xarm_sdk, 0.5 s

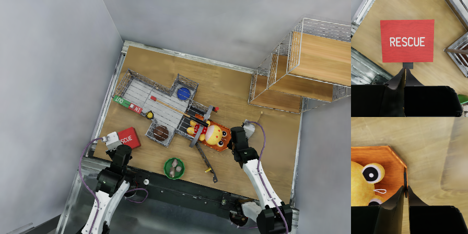R 315 -193 65, 46 -10 -88, -21 -98 0, 5. L 142 348 155, 54 39 -74, 59 -81 0, 0. Camera 172 93 1117, 19 4 -98, 23 -97 0
right.set_servo_cartesian([315.1, -192.7, 64.8, 179.9, -28.4, -12.4])
right.set_gripper_position(54)
left.set_servo_cartesian([142.0, 347.8, 154.7, -180.0, -41.9, 36.0])
left.set_gripper_position(0)

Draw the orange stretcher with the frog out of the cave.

right.set_servo_cartesian([300.0, -257.9, 69.8, 179.9, -29.4, -11.0])
right.set_gripper_position(0)
left.set_servo_cartesian([141.7, 348.0, 154.5, -180.0, -41.9, 36.3])
